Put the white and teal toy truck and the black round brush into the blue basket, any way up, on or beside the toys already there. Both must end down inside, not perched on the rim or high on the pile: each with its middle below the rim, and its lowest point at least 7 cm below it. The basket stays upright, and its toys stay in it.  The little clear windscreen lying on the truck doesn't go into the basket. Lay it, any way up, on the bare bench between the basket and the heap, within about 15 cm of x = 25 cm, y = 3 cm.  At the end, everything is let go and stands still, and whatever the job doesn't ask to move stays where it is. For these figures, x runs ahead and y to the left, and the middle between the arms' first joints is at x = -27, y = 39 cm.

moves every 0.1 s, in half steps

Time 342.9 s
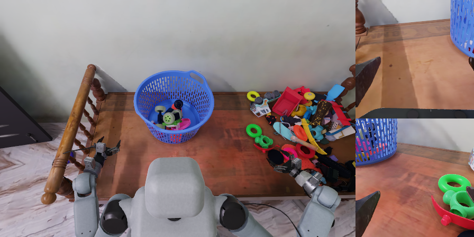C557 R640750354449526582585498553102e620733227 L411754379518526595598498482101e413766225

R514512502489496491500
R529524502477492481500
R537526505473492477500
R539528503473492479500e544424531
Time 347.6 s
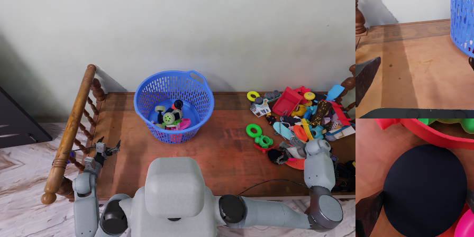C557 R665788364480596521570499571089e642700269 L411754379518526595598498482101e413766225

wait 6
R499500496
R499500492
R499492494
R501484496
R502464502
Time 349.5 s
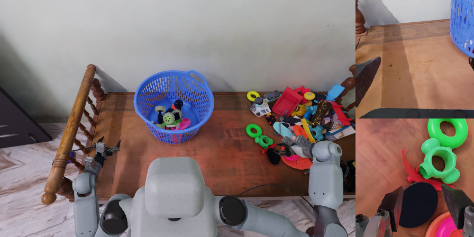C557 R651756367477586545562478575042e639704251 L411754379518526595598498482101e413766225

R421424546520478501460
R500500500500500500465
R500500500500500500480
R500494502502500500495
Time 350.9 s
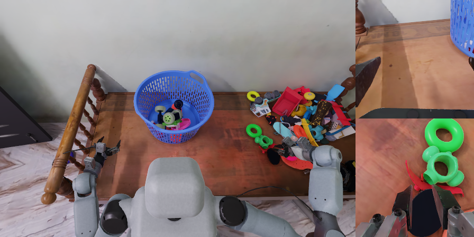C557 R650757365475583550577486562029e637705245 L411754379518526595598498482101e413766225

R531524478496534517518e490488471
R531524476496534517526e491486473
R533526474494532515518
R533526472494532515526
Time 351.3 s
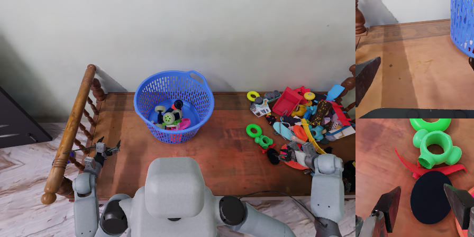C557 R655762360477582553591499542058e635704240 L411754379518526595598498482101e413766225

R531524474494532517518
R529520478496530515526
R528516482498526512517e494482485
R523512487497522510511e495474489
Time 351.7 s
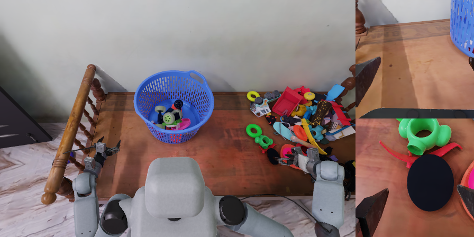C557 R659766357478581555596509525084e633703237 L411754379518526595598498482101e413766225

R519510488497512504500
R513504492498510502515
R513504494501512504515
R513506492499510506511e497486494
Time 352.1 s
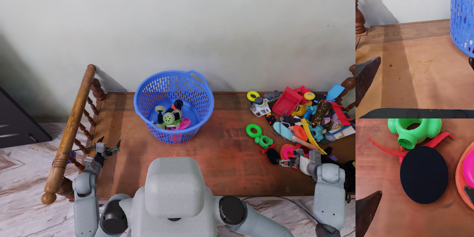C557 R662769354480581555598514515100e633702235 L411754379518526595598498482101e413766225

R511504493499510506500e498480498
R517506492498512502500
R515504492499512504500
R508502497500506502500
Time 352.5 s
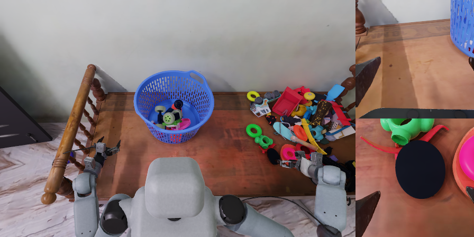C557 R663771353481582555598517508101e632700235 L411754379518526595598498482101e413766225

R506498501
R504496501
R502494502
R502494504
R502494504
R502494504
R502494504
R502496504
R502496504
R502496504
R502496502
R502496502
R495514521500494500500
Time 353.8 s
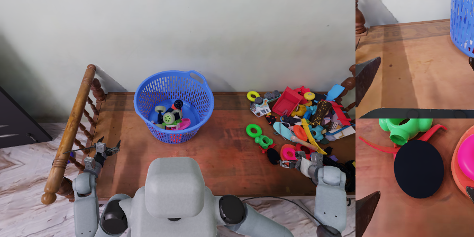C557 R664771353482582555598517507101e632700234 L411754379518526595598498482101e413766225

R487534540500490500500
R481542545500488500500
R488536534500492500500
R495528527500496500500
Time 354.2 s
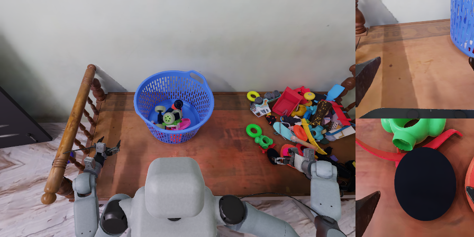C557 R660778361477581553597517515101e636700243 L411754379518526595598498482101e413766225

R497524521
R498520514
R498518512
R499510508
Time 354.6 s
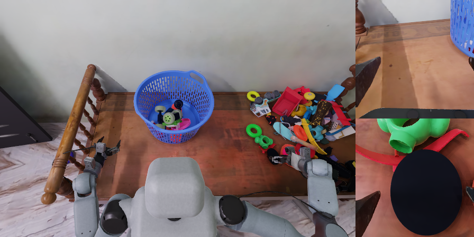C557 R659782364477581553597517515101e637701246 L411754379518526595598498482101e413766225

R501508506
R501510508
R499512510
R499512510
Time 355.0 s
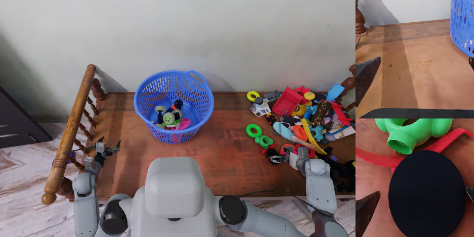C557 R658784366477581553597517515101e638701247 L411754379518526595598498482101e413766225

R501510508
R501504504500500500460
R502500502500500500460
R502500502500500500460
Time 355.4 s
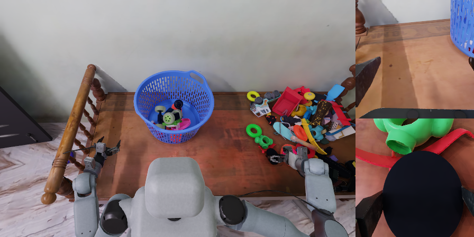C557 R658785366477581553597517516086e638701248 L411754379518526595598498482101e413766225

R502500502500500500460
R502500500500500500460
R504500499500500500460
hold
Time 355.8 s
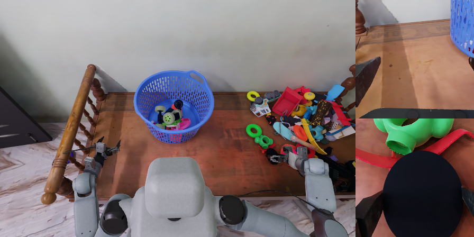C557 R658785366477581553597517516086e638701249 L411754379518526595598498482101e413766225

hold
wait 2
R502488500
R500476500
R498452500
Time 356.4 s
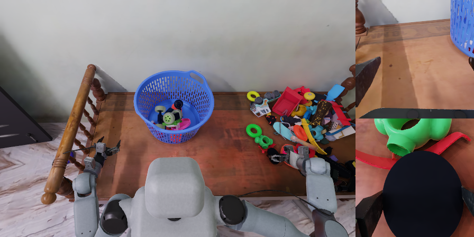C557 R659783366477582553597517515086e638701248 L411754379518526595598498482101e413766225

R494438501
R490418501508486501490
R488408498514472502490
R480410504516468498490
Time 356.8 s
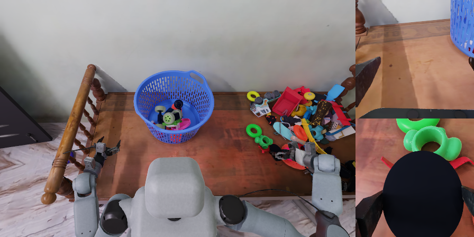C557 R656766366469578554594517530086e637700247 L411754379518526595598498482101e413766225

R469416512513470494490
R442422523513468492490
R431426529515466488490
R419432532512466486490
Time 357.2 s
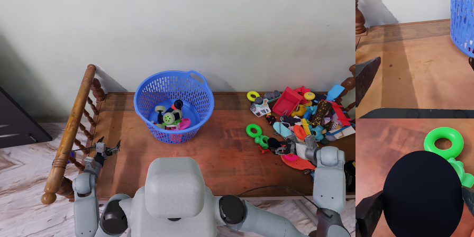C557 R645752370462576553586507551086e638700249 L411754379518526595598498482101e413766225

R414432537512466486490
R408434540514466486490
R408436540514466484490
R420446534510472487490
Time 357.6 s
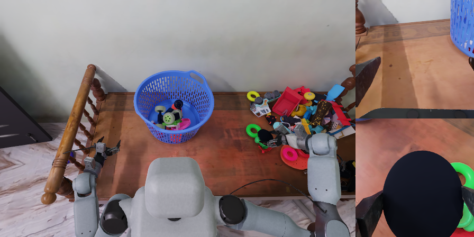C557 R629740377458576549572494570086e640701254 L411754379518526595598498482101e413766225

R429452531511476489490
R439460526509480491490
R458472517505486493490
R456474518505486493490
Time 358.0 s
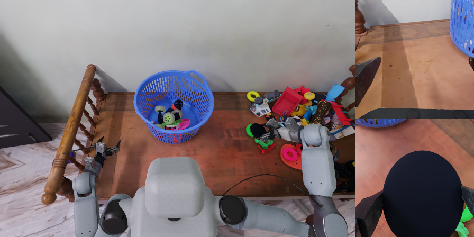C557 R619734381456576548562487577086e641701260 L411754379518526595598498482101e413766225

R448468523507486491490
R433462527507482491490
R456474516505488495490
R458476517505488495490
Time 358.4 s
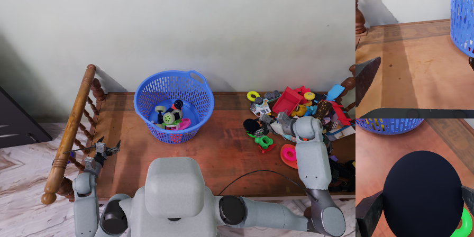C557 R609729386456577546553481583086e642701268 L411754379518526595598498482101e413766225

R449472525505486491490
R431464529507482491490
R456474518505488495490
R460476517503490496490
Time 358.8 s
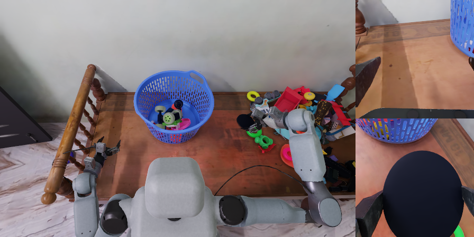C557 R599724390455578544544476586086e642701275 L411754379518526595598498482101e413766225

R449474525505488491490
R433468529507484491490
R458478515503490496490
R458478517503492496490
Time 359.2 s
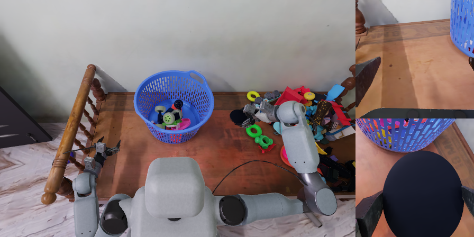C557 R589720395456579542535472589086e641700286 L411754379518526595598498482101e413766225

R449474525505490493490
R433470529505486491490
R460480517503492496490
R458480519503492496490
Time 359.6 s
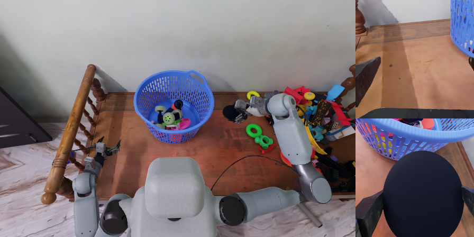C557 R579716400457580541527468591086e639698296 L411754379518526595598498482101e413766225

R449476527503490494490e487470544
R431472529505486493490e481460555
R464482521503494496490
R462488521501492494490
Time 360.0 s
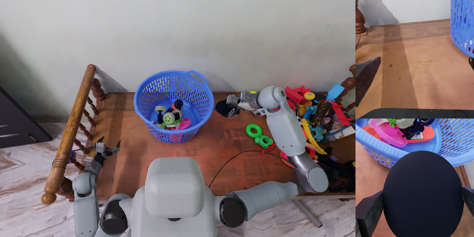C557 R569712404457581540520465592086e637694303 L411754379518526595598498482101e413766225

R449488529501490492490
R432486533503486490490e471452554
R460490521503492494490e481456525
R465496523501492492490
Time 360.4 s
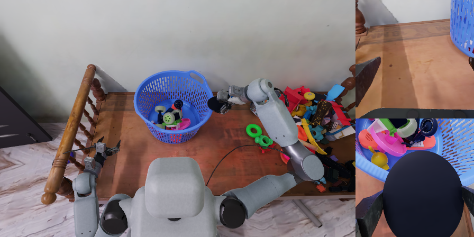C557 R558710410459583538510463592086e631686313 L411754379518526595598498482101e413766225

R454502532500488488490
R440504536500486488490
R463500525499492492490e469454528
R476508521499494492490e472450518
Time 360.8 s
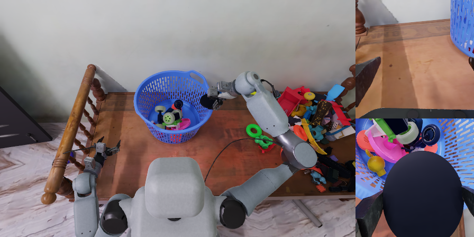C557 R548711415463586534499463593086e625679322 L411754379518526595598498482101e413766225

R481512525499494490490
R478516521497494492490
R482510516499494494490
R490510513499496494490e481468506
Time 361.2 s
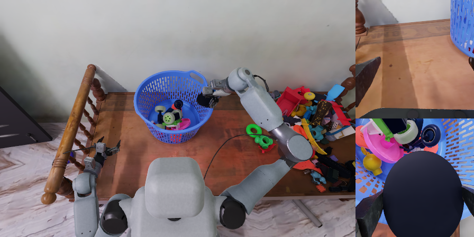C557 R544714419466589531493464593086e620674326 L411754379518526595598498482101e413766225

R489510509e480462503
R493506511499498496490
R493506509499496496490
R491506509
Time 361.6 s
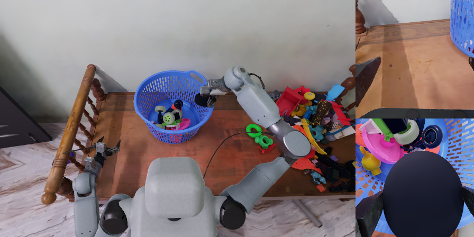C557 R542715421467590530490465593086e616669327 L411754379518526595598498482101e413766225

R491506509499498496490e482474504
R497506506e484470500
R501498504
R504496501
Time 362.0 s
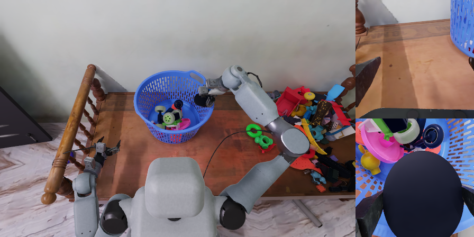C557 R541716422469590529488466593086e614666328 L411754379518526595598498482101e413766225

hold
hold
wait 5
R488524514497494492490
R477550527494490485490
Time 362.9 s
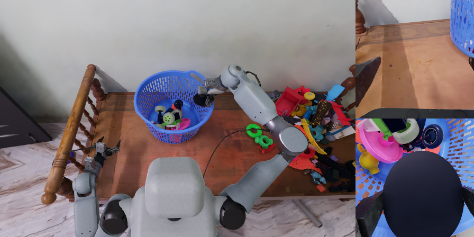C557 R539718424471591528485466593086e612665330 L411754379518526595598498482101e413766225

R474566534492488481490
R489544524493494489490e452484532
R495542523493494489490e451482528
R500552530494492483490
